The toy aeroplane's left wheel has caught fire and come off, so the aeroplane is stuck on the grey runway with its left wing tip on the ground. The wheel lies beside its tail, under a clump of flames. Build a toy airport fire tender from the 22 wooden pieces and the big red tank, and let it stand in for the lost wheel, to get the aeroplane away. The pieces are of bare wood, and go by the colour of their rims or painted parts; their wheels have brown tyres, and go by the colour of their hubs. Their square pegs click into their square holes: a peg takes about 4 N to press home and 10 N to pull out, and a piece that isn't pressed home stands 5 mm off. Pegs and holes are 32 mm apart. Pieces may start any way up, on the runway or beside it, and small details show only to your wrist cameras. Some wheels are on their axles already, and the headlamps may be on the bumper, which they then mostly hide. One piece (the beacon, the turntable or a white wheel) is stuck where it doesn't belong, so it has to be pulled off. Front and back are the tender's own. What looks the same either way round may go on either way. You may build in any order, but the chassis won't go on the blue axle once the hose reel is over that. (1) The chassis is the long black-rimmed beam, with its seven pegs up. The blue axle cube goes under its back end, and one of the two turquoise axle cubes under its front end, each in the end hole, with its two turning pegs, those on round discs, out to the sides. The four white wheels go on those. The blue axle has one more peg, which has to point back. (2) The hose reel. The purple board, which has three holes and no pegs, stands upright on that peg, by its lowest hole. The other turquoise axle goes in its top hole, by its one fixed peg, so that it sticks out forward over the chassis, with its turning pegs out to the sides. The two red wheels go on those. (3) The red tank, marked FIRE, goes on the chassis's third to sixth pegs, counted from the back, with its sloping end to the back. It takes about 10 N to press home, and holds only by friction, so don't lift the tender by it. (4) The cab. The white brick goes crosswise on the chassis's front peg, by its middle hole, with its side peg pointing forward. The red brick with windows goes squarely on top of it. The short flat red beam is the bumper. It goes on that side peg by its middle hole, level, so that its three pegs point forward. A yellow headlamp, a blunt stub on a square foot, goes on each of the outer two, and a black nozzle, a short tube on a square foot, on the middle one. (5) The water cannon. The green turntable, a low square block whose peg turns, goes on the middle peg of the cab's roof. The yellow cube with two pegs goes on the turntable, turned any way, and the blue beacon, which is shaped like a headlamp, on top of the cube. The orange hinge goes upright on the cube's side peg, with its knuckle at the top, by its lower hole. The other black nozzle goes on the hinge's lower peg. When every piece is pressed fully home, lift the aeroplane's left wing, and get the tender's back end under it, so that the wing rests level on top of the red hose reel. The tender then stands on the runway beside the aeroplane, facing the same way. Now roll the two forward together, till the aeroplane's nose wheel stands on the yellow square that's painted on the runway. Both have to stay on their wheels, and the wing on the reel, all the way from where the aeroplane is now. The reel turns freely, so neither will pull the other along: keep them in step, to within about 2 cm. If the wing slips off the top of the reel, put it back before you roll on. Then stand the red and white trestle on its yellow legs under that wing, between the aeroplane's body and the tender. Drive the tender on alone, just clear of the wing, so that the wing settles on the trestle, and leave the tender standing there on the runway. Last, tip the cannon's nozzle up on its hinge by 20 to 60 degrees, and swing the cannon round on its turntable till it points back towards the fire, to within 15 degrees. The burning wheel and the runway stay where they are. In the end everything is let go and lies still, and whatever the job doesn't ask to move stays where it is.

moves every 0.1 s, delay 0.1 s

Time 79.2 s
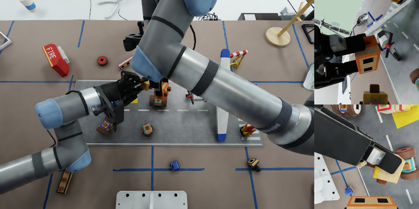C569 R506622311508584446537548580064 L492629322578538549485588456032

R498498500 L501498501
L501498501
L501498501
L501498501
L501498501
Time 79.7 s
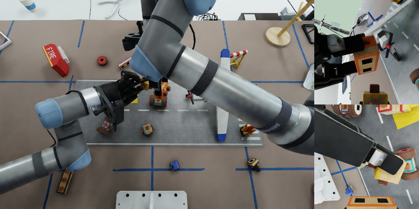C569 R506622311508584446537548580064 L492628323578538550485588456032

L500498501
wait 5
L506498498
L512495496501499500490
L513494495
L514495493
L512497493
L510498493
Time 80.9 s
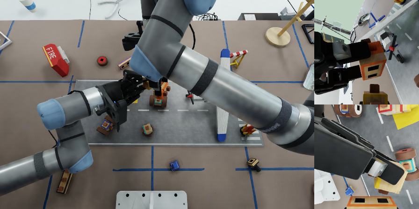C569 R506622311508584446537548580064 L495626322578538551485589456032

L509498496
L508498499
L506499501
L505499502
L503500500498494499490
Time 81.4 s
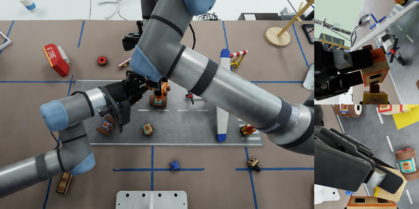C569 R506622311508584446537548580064 L497626321578538551485589456032

L502500498495487497490
L500500496493480496490
L499500494492475495490
L499500493492475495490
L499500493493476495490
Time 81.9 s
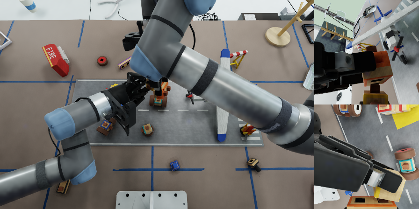C569 R506622311508584446537547580064 L497627321569539561496586449032

L500499494494481496490
L501499494496486497490
L501499495498491498490
L501498496499495498490
L502498497
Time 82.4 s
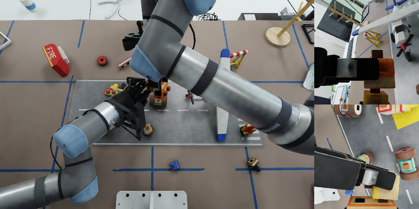C569 R506622311508584446537548580064 L497627319560540569507584445032

L502498498
L502498498
L502499499
L502499499
L502499499
L502499499
L502499499
L501499499
hold
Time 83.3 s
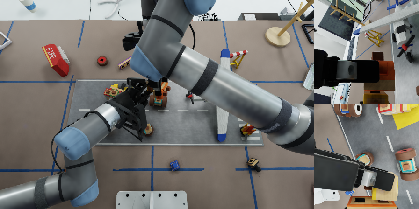C569 R506622311508584446537548580064 L497627319559540570508583445032

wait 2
L502499499
L503498499
L505498499
L506498498500500501490
L506498498
L506498498
L504498499
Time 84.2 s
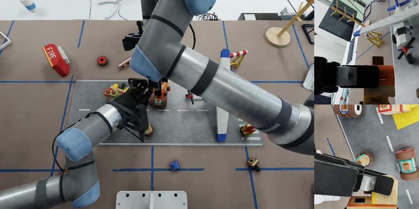C569 R506622311508584446537548580064 L498626318559540570508583445032

L503499499
L503499499
L502499499
L502499499
L502499499
L502499499
L502499499
L502499499
L502499499
L502499499
L502499499
L502499499
L502499499
L502499499
R499500500500500501516 L502499499
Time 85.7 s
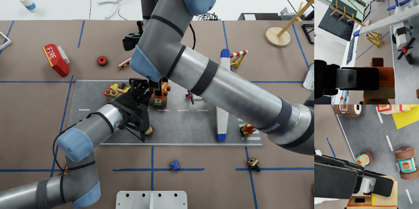C569 R506622311508584446537548580064 L499626318559540570508583446032

R499500500500500501516 L502499499
R499500500500500501516 L502499499
R499500500500500501516 L502498500
R500500500500500500512
L499502500
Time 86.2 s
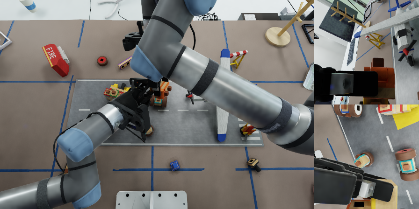C569 R506622311507584446537548580080 L499625318559540570508583446032

L499502500
L499502500
L499502500
L499502500
L499502500
hold
R499491506
R498481512
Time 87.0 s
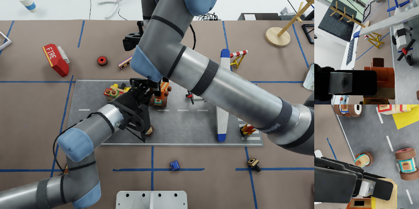C569 R506622310508584446537548580080 L499626318559540570508583445032

R497470520
R496460527
R496461525
R497465523
R498475516
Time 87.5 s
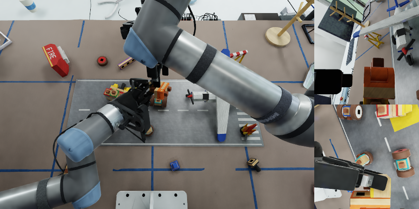C569 R505613316508584446537548580080 L499626318559540570508583445032

R498483511
R499490506
R499494504
R499496503
R499497502
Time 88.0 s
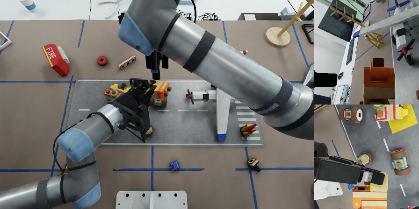C569 R505610318508584446537548580080 L499626318559540570508583445032

R499497502
R499497502
R499498502
R499498502
R499498501
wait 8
R512506492502508496468 L488496500
R523512484505517491468 L476493500
R542521471509533483468 L460489500
